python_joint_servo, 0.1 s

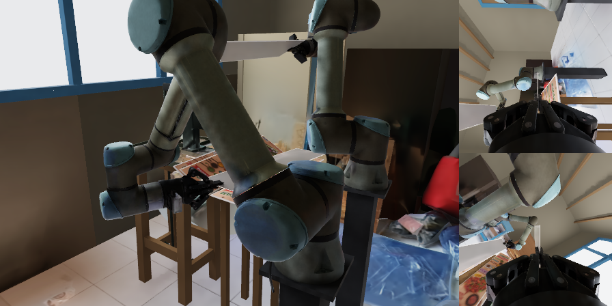R joints 26 -71 72 -2 -62 -59, 366 -429 422, 3 100 0, 50 -1 87, 3. L joints 86 -53 111 -57 -153 92, 331 150 39, -52 -85 0, 0 0 -100, 3. Camera -206 924 421, 52 -81 -29, -84 -54 0
right.servo_j([0.461, -1.232, 1.256, -0.040, -1.079, -1.032])
right.gripper.move(0.003)
left.servo_j([1.493, -0.917, 1.932, -1.000, -2.672, 1.605])
left.gripper.move(0.003)

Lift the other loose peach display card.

right.gripper.move(0.000)
left.servo_j([1.490, -0.890, 1.961, -1.052, -2.672, 1.606])
left.gripper.move(0.000)
